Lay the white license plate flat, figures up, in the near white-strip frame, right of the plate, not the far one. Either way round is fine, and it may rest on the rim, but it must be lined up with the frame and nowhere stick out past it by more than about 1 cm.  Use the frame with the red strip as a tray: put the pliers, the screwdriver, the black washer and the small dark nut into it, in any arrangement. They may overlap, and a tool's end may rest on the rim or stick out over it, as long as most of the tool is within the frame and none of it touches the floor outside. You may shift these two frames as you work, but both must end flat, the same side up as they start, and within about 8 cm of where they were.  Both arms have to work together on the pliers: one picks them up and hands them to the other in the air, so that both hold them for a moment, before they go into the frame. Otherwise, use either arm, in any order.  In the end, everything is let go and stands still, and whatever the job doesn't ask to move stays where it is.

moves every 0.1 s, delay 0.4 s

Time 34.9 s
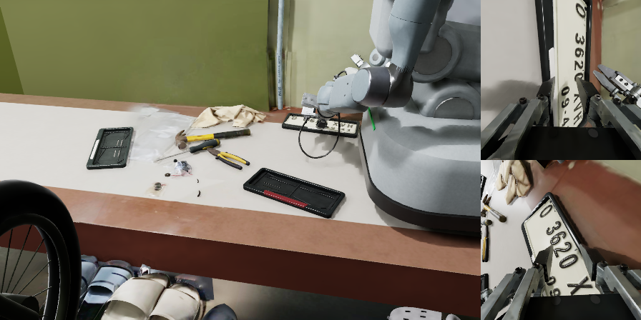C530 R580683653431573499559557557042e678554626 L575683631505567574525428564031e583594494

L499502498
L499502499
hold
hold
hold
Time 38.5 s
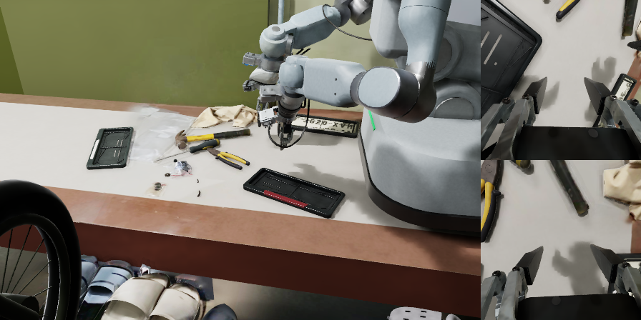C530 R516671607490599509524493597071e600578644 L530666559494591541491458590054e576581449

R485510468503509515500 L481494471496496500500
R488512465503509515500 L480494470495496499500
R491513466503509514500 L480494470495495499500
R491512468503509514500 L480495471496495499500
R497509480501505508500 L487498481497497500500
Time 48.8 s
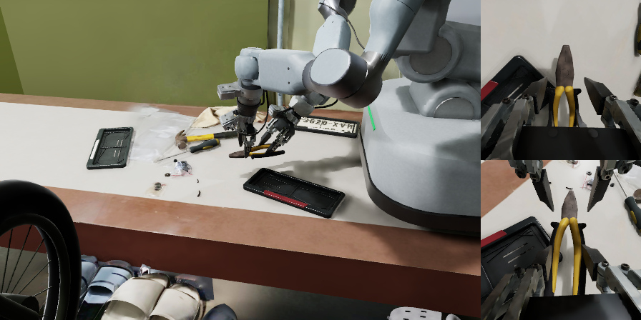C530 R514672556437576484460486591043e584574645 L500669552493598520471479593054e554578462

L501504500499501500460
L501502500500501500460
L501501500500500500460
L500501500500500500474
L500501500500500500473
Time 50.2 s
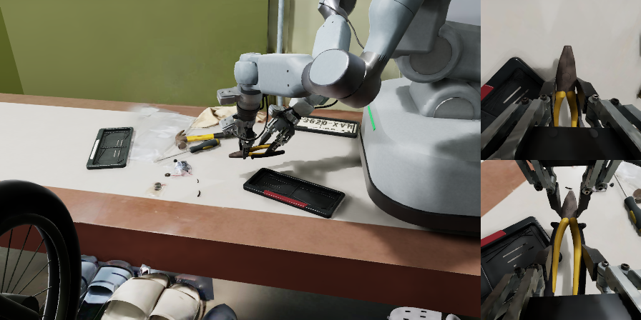C530 R514672556437576484460486591043e584574645 L500673553493598519472479594028e554578463

R500501503 L500498501
R500501503 L500499501
R500501502
hold
R506490503
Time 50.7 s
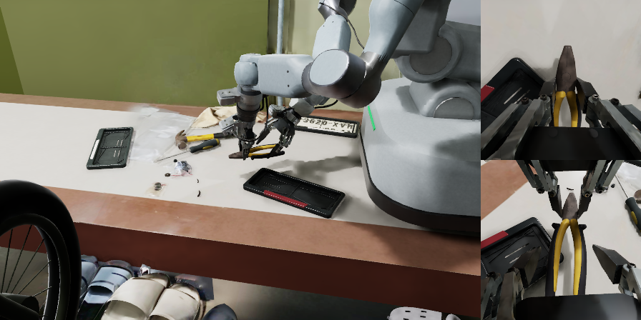C530 R514672555437576483460486591078e584574645 L500673552493598519472480594028e554578463

R512480504
R515472503
R516470503499499499500
R500481509499499496470 L507501495499504500490
R482493514500499494470 L514502489497509500490
R467500518501499495479 L518504484496512500490
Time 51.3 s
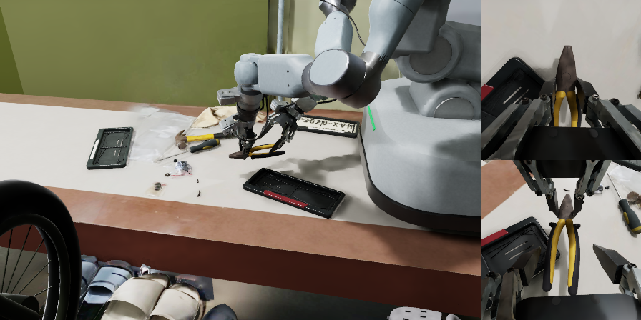C530 R516667557437576485460485590078e585572648 L500673552493598519472480594028e554578463

R467505518501499495494 L519504483496512500490
R467508519501499495500e488491503 L519504482496512501490
R467508520501499495500 L521504483496513500490
R467508520501499495500 L523504484497514500490
R467508519501499495500 L521504483497513501490
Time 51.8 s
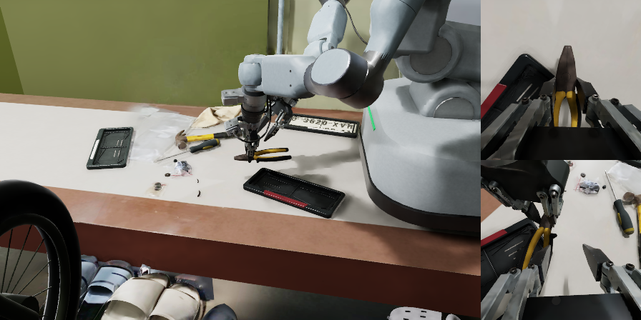C530 R512662563444581483456489589050e583566653 L506674548496599516484483597028e554577460

R467508518501499495500 L522504482496513500490
R467508518501499495500e473486495 L523504483496513500490
R467508519502499495500e470484494 L521504483496513500490e492486487
R467508519502499495500 L522505483496513500490e489484487
R469510519501499494500 L519504483496514501490
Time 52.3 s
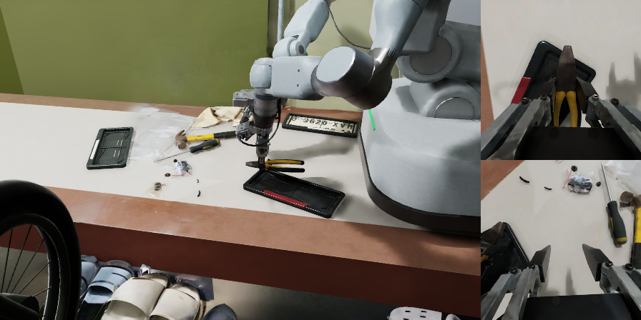C530 R497667571453587482452492588049e575561654 L515675539498599511507489599028e555574452

R468510520501499494500 L520504483496514500490
R467509520502499495500e469484485 L519508484497512500490
R468508520502499495500e468482483 L516510486497510501490e489488495
R479505514502499497500 L512508490498506500490e484487498
R482505514502500497500 L507509493498505500490
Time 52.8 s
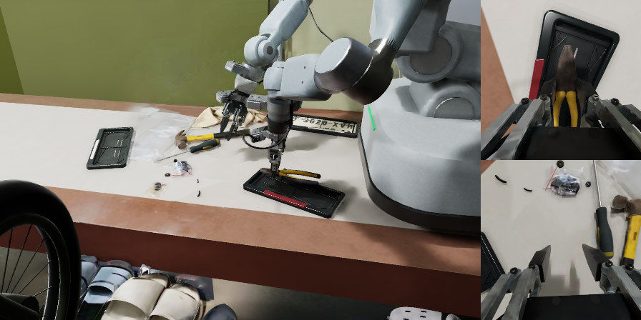C530 R483671579464591482449497586049e563555650 L526678530499600504531496595028e552568447

R485507509501499496500 L503511493499504500490
R480504511e480488484 L506513493499503500490
R487503511501500499500e483487489 L504509495e488493504
R490503509501499498500 L504509497e485492506
R491503505 L498507498499502501490
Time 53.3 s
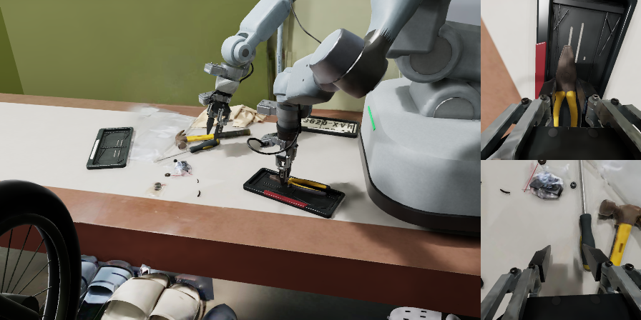C530 R471675586471594483447499585049e552550643 L532682525499600501543499590028e549564445

R490502505501500498500 L499507497
R492502505e489493489 L500507499
R492501504e488491489 L500507499e490496506
R493502506501499499500 L501507499e488495507
R493503505 L499506498
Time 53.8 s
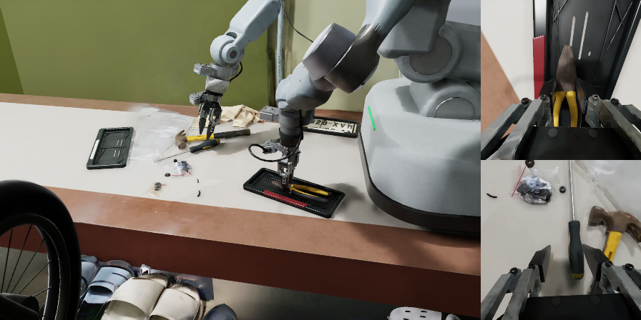C530 R466677589475595483447501584049e545546638 L533686524499600501546500589028e545563447

R494501502 L499504498
R497500501 L500502499
Le496498503
Le496498503
hold
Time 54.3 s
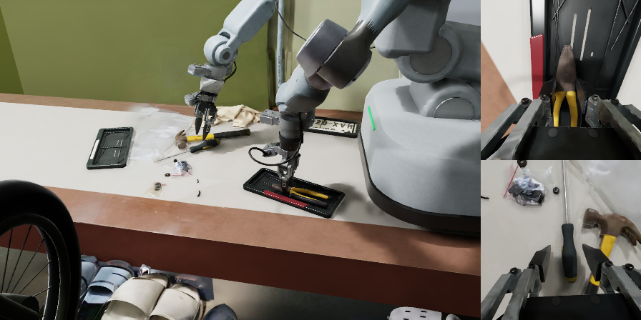C530 R462678591477596484446501584049e542544633 L533688524499600500546500589028e543561448

hold
hold
hold
hold
hold
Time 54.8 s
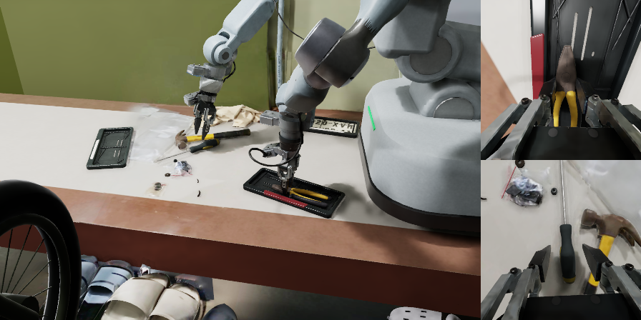C530 R462678592477596484446501584049e541545633 L533688523499600500546500589028e542561449

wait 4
R499509500 L500500500500500499514
R498518501500498500500 L500500500500500499514
R500524502 L499488500500500500513
R499524505 L500476500500500500505
R498521504 L494468502501500501491e491482491
R499519503 L489467504501500502491e490481492
R500511504500500500460 L477479506502500505493
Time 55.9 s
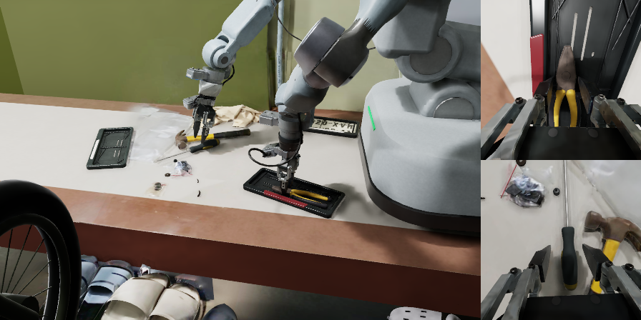C530 R461682590477596483444501583049e541547629 L533688523499600500546500589038e541560449

R501504504500500499460 L470491510503500506500
R500501503501500500463 L466499509503500507500
R500500500501500500471 L463501509503499507500
R500500500500500500471 L465502508503499506500
R500500500500500500471 L463502509503499507500
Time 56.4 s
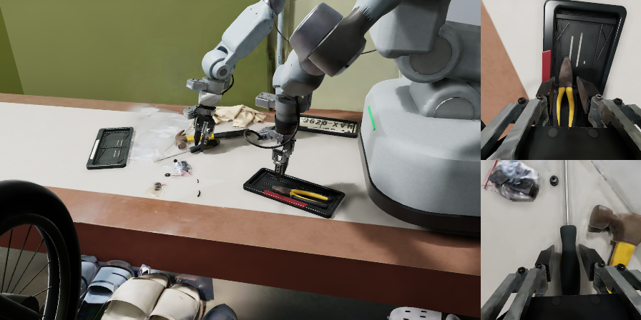C530 R461689591477596483444502583034e541553621 L527676526495600502546500589033e538554446

L464502509503499507500
L464502508503499507500
L463502508503499507500
L463503508502499506500
L464503508502499506500
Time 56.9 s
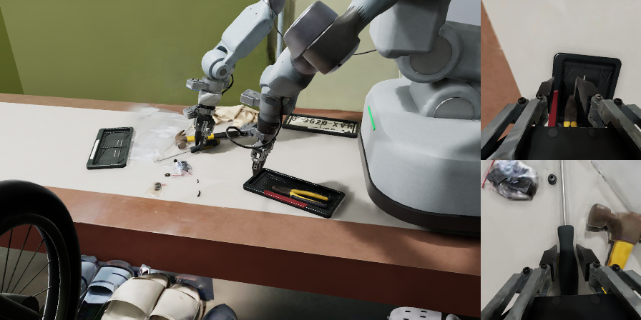C530 R461690591477596483444501583030e541553621 L509676531482598508545500589033e536554449

L463502508503499507500
L464502507503499507500
L463502507503499507500
L463502507503500507500
L463503506502499507500e501509511
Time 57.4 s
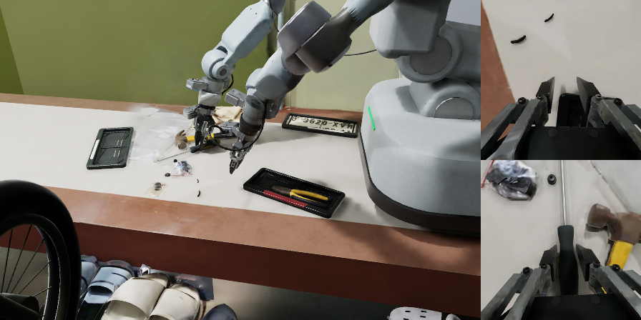C530 R461690591477596483444501583030e541553621 L491677537471595514544500590033e534556454

L464503506502499506500e502511513
L466504508503499506500
L465504506503498506500
L466504506503499506500
L465504506502499507500
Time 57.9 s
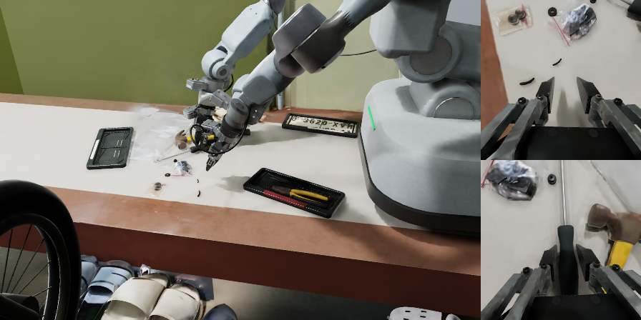C530 R461690591477596483444501583030e541553621 L473678542459589519544501590033e532558459

L465505504502499506500
L480504501501499503500
L481503498500498503500e503508510
L480503502501499504500e504509512
Re497496498 L482504504502499503500
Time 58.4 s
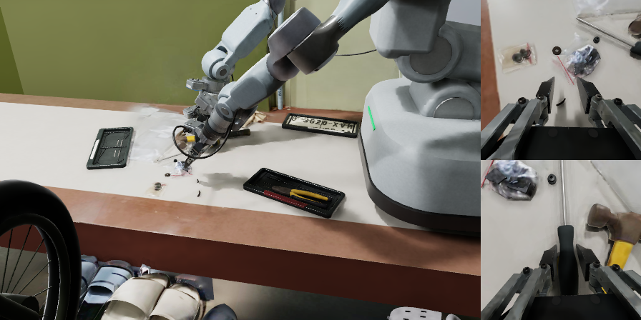C530 R461690591477596483444501583030e541553621 L456679549449582525543500590033e532561468

Re497496498 L487504498
L489502499500499502500
L489501501501500502500
L491502501501500502500
L492502498
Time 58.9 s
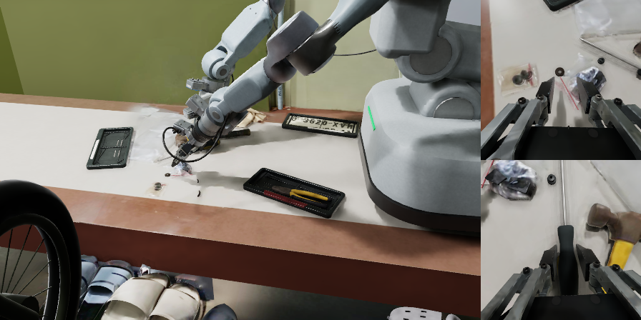C530 R461690591477596483444501583030e541553620 L446680551444578526542500591033e532564474

L494503500500500501500
L494502501
L493502499500499501500
L495502499
L498502499
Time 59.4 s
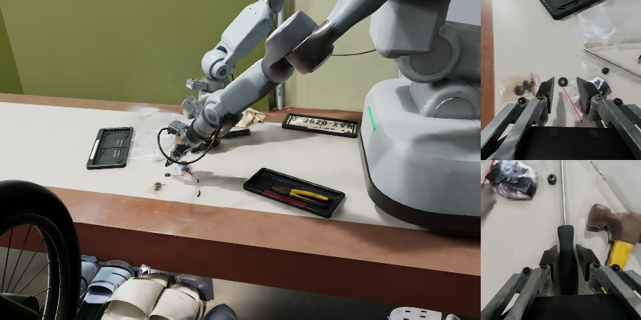C530 R461690591477596483444501583030e540552620 L441680552441576527542500591033e532565478

L500502498
L501501498
L501501499
L501501499
L501502498
